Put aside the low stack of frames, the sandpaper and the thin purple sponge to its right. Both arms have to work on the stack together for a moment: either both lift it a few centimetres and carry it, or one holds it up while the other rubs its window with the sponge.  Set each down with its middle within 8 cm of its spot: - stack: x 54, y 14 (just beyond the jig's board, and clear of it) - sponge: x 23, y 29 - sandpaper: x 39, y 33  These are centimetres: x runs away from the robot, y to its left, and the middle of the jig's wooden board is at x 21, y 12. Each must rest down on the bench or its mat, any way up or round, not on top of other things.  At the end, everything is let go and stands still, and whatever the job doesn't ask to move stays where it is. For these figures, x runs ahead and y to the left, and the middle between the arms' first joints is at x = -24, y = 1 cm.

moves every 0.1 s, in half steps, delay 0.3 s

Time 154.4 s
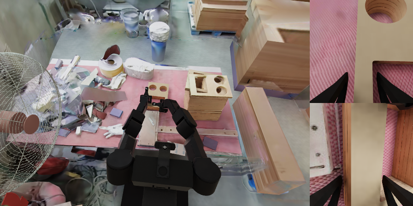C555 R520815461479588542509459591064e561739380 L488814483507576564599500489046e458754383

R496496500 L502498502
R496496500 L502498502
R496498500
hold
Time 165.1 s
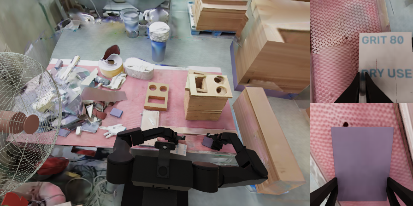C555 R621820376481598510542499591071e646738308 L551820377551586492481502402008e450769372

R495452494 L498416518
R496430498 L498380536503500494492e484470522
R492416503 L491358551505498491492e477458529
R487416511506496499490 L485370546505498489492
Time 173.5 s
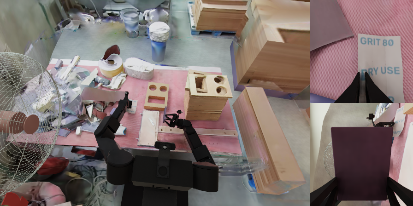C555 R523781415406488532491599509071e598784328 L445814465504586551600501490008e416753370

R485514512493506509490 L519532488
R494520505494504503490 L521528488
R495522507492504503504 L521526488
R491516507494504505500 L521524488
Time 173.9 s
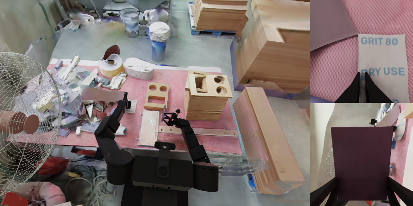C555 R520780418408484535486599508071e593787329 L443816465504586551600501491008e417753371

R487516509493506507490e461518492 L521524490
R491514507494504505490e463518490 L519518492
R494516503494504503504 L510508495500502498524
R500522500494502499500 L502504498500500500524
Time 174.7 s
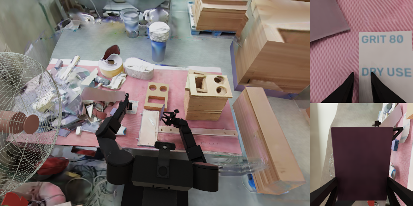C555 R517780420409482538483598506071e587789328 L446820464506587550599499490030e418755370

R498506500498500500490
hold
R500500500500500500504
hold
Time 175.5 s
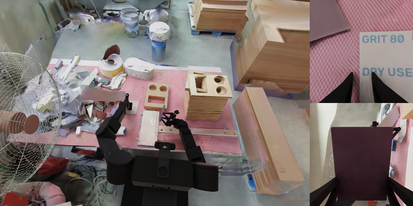C555 R518782420409483539483598504071e587789327 L446820464505587550599500490030e418755370

R500500500500500500490 L505406489500502478500
L520402480501502470540
R500500500500500500504 L545416467498502464540
L562444459496506464540
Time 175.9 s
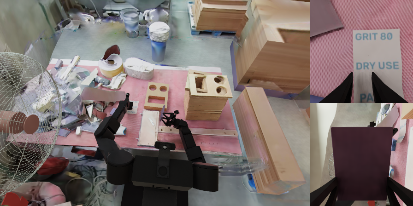C555 R518783420409483539483598504071e586789327 L449812461514588545599491488030e415754368

R500500500500500500490 L564458461497506466537
L538468474500502476525
R500500500500500500504 L537466472500502476511
L545464465495502470500
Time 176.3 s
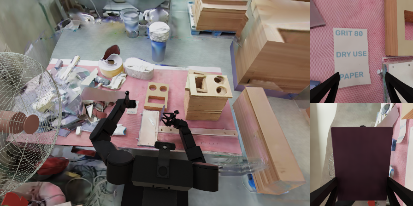C555 R518783420409483539483598504071e586789327 L460801453536584540593466487089e409755364

R500500500500500500490 L539468472497504474500e504528478
L542466474499504474500e508532477
R500500500500500500504 L557464468497502468500
L561468468497504472500
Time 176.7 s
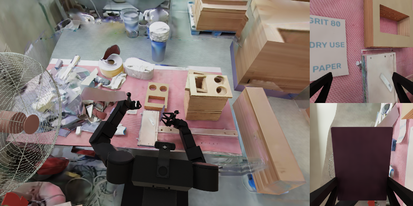C555 R518783420409483539483598504071e586789327 L467796447550579536586451487098e409759359

R500500500500500500490 L561466468497506472500
L559462466497504468500
R500500500500500500504 L551466471497504472500
L557468468497504472500
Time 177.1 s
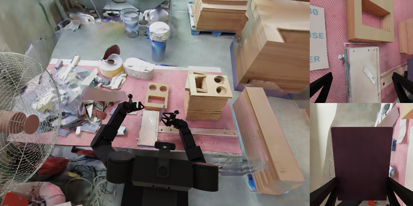C555 R518783420409483539483598504071e586789327 L476792440564570533576436488098e410765355

R500500500500500500490 L559462468497502468500
L553468468497504472500
R500500500500500500504 L557472472497504470500
L562468474494504462500
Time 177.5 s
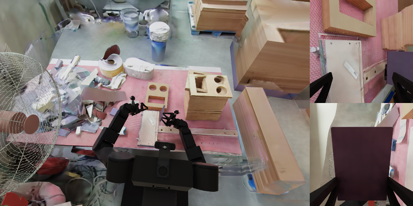C555 R518783420409483539483598504071e586789327 L486787434577557529562422490098e413770352

R500500500500500500490 L546476481497502474500
L543484490496502476500
R500500500500500500504 L542482498497502472500
L544488500495502472500e551534491
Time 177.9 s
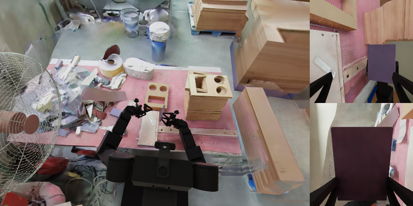C555 R518783420409483539483598504071e586789327 L497784428587543524546412492098e418776349

R500500500500500500490 L536504500492500479500e548530493
L525504508494498481500
R500500500500500500504 L517502508494498484500
L515502509495498486500
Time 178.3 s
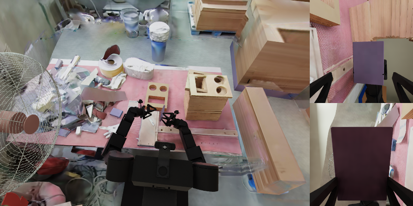C555 R518783420409483539483598504071e586789327 L505781426593529520531405492098e425780348

R500500500500500500490 L515500507497500486500
L509500507497498490500
R500500500500500500504 L507500507495498492500
L511498507497500490500
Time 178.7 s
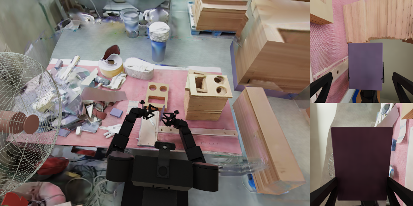C555 R518783420409483539483598504071e586789327 L509782427596522519523403494098e429782348

R500500500500500500490 L515498509497500488500
L511498507497498490500
R500500500500500500504 L503494508497498494500
L499492506
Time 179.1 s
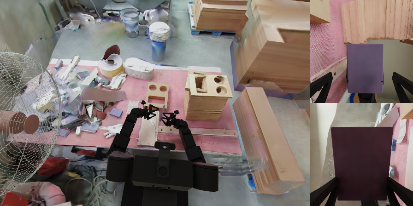C555 R518783420409483539483598504071e586789327 L511783428596519519520402495098e431783348

R500498500500500500490 L497492506
L499492506
R500498500500500500504 L499492508
L500496504
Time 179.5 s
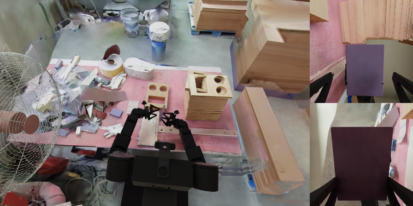C555 R518783420409483539483598504071e586789327 L512783428597518518519402496098e433784348

R500500498500500500490
R500500500
R500500500500500500504
hold
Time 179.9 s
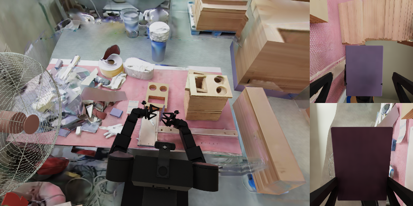C555 R518783420409483539483598504071e586789327 L511782428597517519517402496098e433784348

R500500498500500500490 L517502504
L531504509
R500500500500500500504 L529504505
L526500503
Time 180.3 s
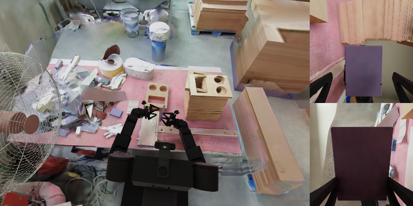C555 R518783420409483539483598504071e586789327 L512782428597516519517401497098e434784348

R500500500500500500490 L523504506
L527506505
R500500500500500500504 L524504504
L520504502
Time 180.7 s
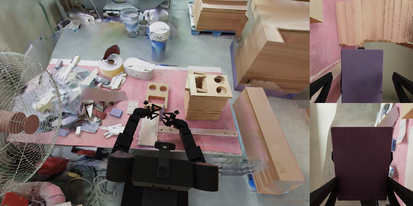C555 R518783420409483539483598504071e586790327 L516783429597515520515401498098e437784349

R500500500500500500490 L516506502
L518506502
R500500500500500500504 L516504502
L514502503
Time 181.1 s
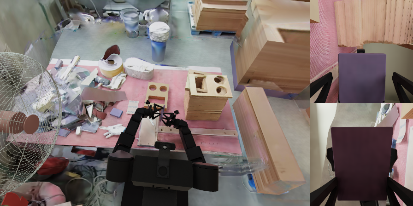C555 R518783420409483539483598504071e586790327 L520783430597515519515401498098e439784351

R500500500500500500490 L512502503
L508504501502500504465
R500500500500500500504 L506504499502502504465
L504504498502502504478
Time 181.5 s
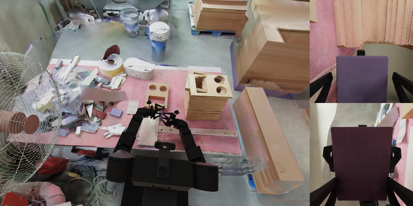C555 R518783420409483539483598504071e586790327 L522783431597515519515401498098e441784351

R500500500500500500490 L504502500502500502493
L504502500502502502493
R500500500500500500504 L504502498502502502493
L504502500
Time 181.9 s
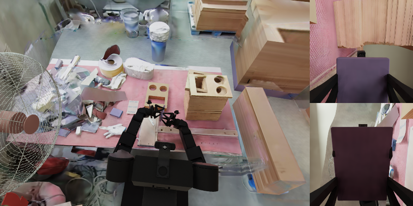C555 R518783420409483539483598504071e586790327 L522783431597515520515401498071e441784352

L504502498
L504502498
L504502498
hold
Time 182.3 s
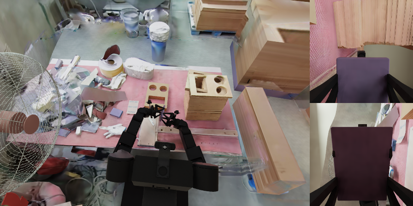C555 R518783420410483539483598504071e586790327 L522783431597515520516401497071e441784352

R500500500500500500526
R500500500500500500526
R500498500500500500516
L494496503
L494496503
L494498503
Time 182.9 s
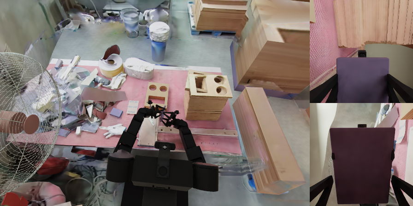C555 R518783420410483539483598503095e586790327 L524784430597516519517401496071e441784352

L494498503
R504498498 L480496500
R508500497 L465494495
R514502495 L439494494503498508490
R519506492 L415502491504496516490
R519506492 L425504496504496516490
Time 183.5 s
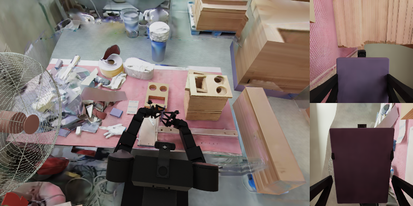C555 R518783420410483539483598504095e587790327 L523783430597515518516401497071e439784351

R527506491e500508480 L441510496504498524490
R533504489e502508476 L451516495507498533490
R539506488 L443518496510500541490
R537508484 L439520496508500541490
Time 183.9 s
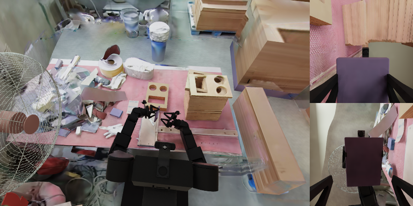C555 R521783418409483538483598503095e588790325 L510784429595525520526404497071e431782350

R543508486 L443516498508500541490
R545508487 L445512498510500541490
R533506487e504506478 L443512498510500541490
R529504489e496508480 L443514496510500541490
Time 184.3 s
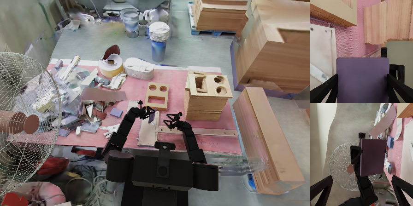C555 R527785416409483538483599503095e589791321 L500791428584550523552415495071e422777350

R522504496 L443514498510500541490e466472505
R510502495 L445512498508502539490e470474505
R504500496 L447512497508500537490
R504502498 L443514498508500541490
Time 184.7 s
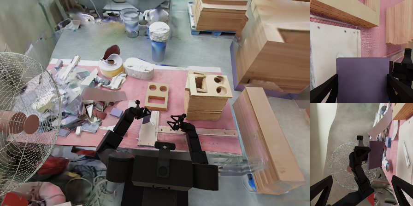C555 R533786414409483539483598503095e591791318 L489795428565571527575434491071e415772351

L441516496506500542490
L443514498508500541490
R504502500e487506495 L443514498508500539490
R504502500e487506495 L443516496506500540490
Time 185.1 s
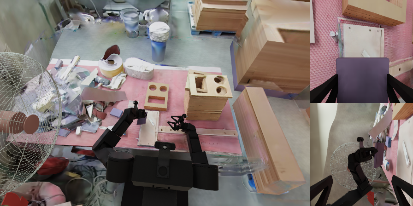C555 R533786413409483539483598503095e591791318 L478800428544585530590457490071e411767353

L443522498506500540490
R496500498 L448526499506502536490
L460540498505500526490
L466546499502498518490
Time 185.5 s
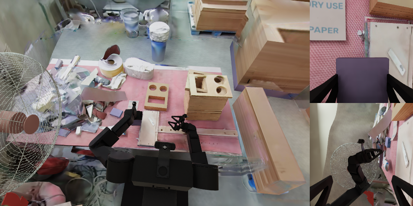C555 R534786414410483539483599504095e590792317 L468804427519592535598484490071e408763355

L468546499499498512490
L476544496499498508490
L481542494497498506490
L485536493497500506490
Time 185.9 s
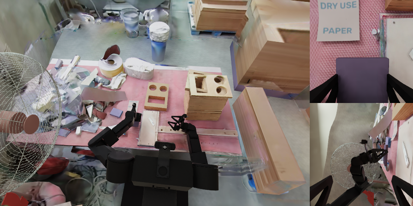C555 R533786413410483539483598504095e590792317 L464810428508592538599496489071e407762356

L491528495
L497524494
L499526494
L499526494
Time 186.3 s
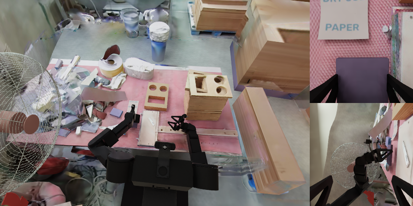C555 R534786413410483539483598504095e590792317 L461815428506593537599498490071e407763355

L501526492
L501524492
Re490504497 L501518494
Re490504497 L501514494
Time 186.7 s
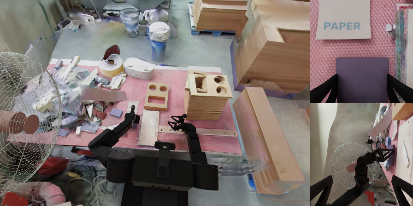C555 R534786413410483539483598504095e589792317 L461818428505593538599498490071e408764354

L501512494498500502521
L501510494498500502521
L501510494498500502516
L500508496
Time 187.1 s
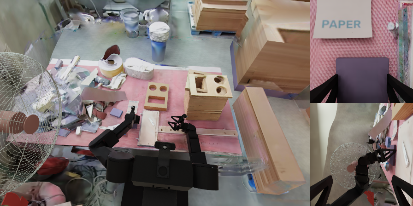C555 R533786413409483539483598504095e588793317 L461819428505593537599498490076e408764354

L500506496
hold
hold
hold
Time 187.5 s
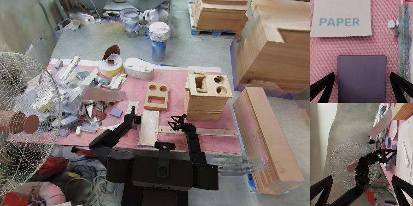C555 R533786413409483539483598504095e588793317 L461820428504593537599499490091e409764354

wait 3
L500488498
L500476496
L499452494
L499430494
L491418495506504501500
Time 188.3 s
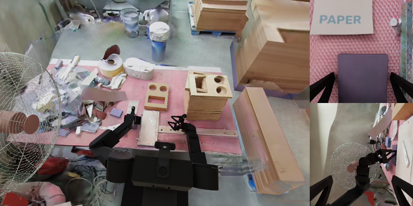C555 R533786413410483539483598504095e588793317 L461820427504593535600499491091e408764354

L484410502508502501500
L486426501508500501500
L490444503506502501500
L492466503
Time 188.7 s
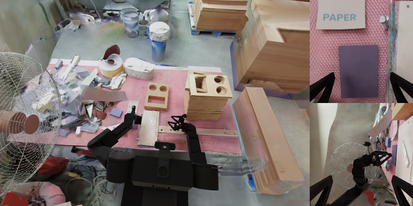C555 R534786413410483539483598504095e588793317 L462809423504594534600499490091e406762355

L489478507
L486486505
L486486505
L486486505
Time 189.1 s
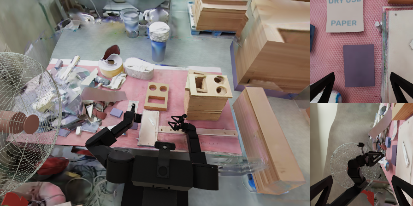C555 R534786413410483539483598504095e588793317 L463804423505593535599499489091e404759355

L486486505
L488488505
L494492503
L498496502
hold
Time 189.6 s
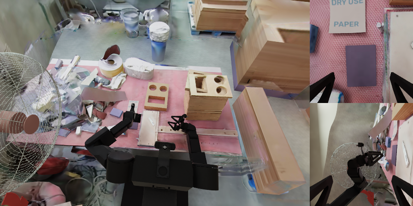C555 R534786413410483539483598504095e588793317 L461803423504593536599500489091e404758355

hold
hold
hold
hold
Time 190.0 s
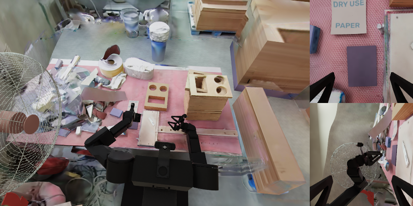C555 R534786413410483539483598504095e588793317 L461802424504593537599500489091e403758355

hold
hold
hold
hold
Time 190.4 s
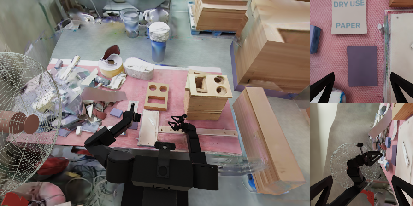C555 R534786413410483539483598504095e588793317 L461802424504593537599500489091e403758355

hold
hold
hold
hold
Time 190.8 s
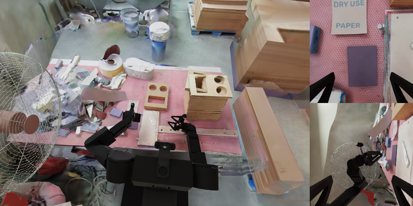C555 R534786413410483539483598504095e588793317 L461802424504593537599500489091e403758355

hold
hold
hold
hold
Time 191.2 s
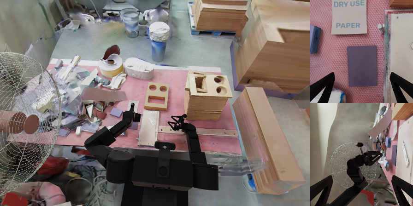C555 R534786413410483539483598504095e588793317 L461802424504593537599500489091e403758355

done
